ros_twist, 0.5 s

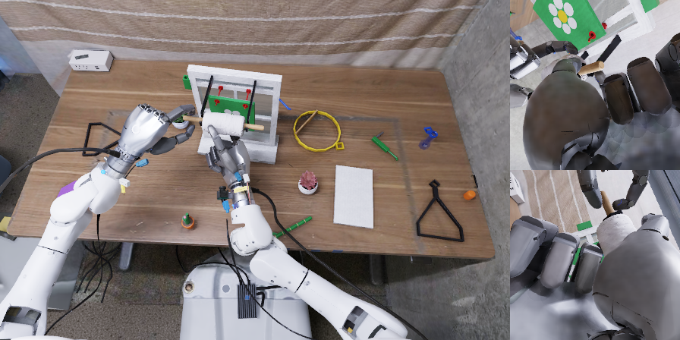R 519 69 299, 45 62 65, -79 -6 61, 65, tips -41 -128 236, -42 -203 237, -14 -149 135, 6 -152 126, 27 -155 120. L 531 117 306, 60 -69 -41, 51 -6 86, 25, tips -40 149 231, -40 180 230, -9 138 133, 10 140 129, 36 142 125. Camera 72 -47 947, 45 1 -89, 2 -100 0

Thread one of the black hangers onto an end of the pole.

right_twist: {linear: {x: -0.060, y: -0.054, z: -0.086}, angular: {x: -0.03, y: 0.02, z: 0.14}}
right_gripper: {position: 0.067}
right_thumb: {thumb_x: 0.000, thumb_y: 0.000, thumb_z: 0.000}
right_index: {index_x: 0.000, index_y: 0.000, index_z: 0.000}
right_middle: {middle_x: 0.000, middle_y: 0.000, middle_z: 0.000}
right_ring: {ring_x: 0.000, ring_y: 0.000, ring_z: 0.000}
right_little: {little_x: 0.000, little_y: 0.000, little_z: 0.000}
left_twist: {linear: {x: -0.048, y: 0.066, z: 0.028}, angular: {x: 0.05, y: 0.15, z: 0.06}}
left_gripper: {position: 0.028}
left_thumb: {thumb_x: 0.000, thumb_y: 0.000, thumb_z: 0.000}
left_index: {index_x: 0.000, index_y: 0.000, index_z: 0.000}
left_middle: {middle_x: 0.000, middle_y: 0.000, middle_z: 0.000}
left_ring: {ring_x: 0.000, ring_y: 0.000, ring_z: 0.000}
left_little: {little_x: 0.000, little_y: 0.000, little_z: 0.000}
